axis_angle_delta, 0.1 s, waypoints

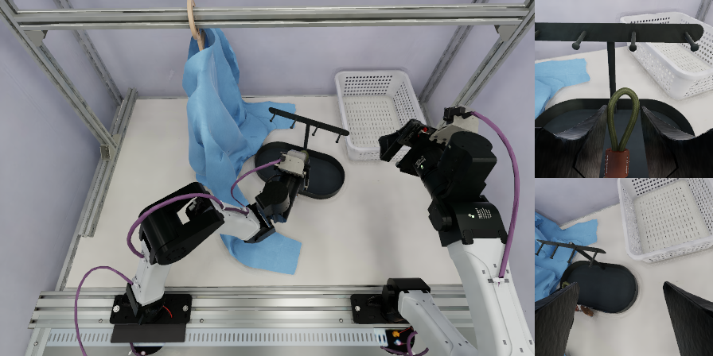R 303 -290 307, 96 3 -28, -7 -93 -35, 84. L 367 -85 156, 93 -37 10, -37 -93 4, 33. Camera -109 -2 855, 51 1 -86, 0 -100 -1

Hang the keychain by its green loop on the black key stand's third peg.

right position: 0.0 0.0 0.0; rotation: -0.40 -0.92 0.05 0.1
left position: 1.0 -0.2 3.3; rotation: -0.80 -0.60 0.02 6.5; gripper: 2.6
